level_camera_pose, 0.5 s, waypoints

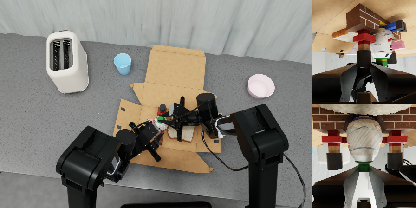R 31 855 309, -93 34 11, -12 0 -99, 18. L 20 857 255, 70 44 56, -61 -3 79, 23. Camera 956, 1 92 40, 100 -1 0
R508714327407534511488500401018 L505714314570544556439497579023

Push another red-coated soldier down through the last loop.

R508714327407534511488500401028 L505715314570544556438498579035
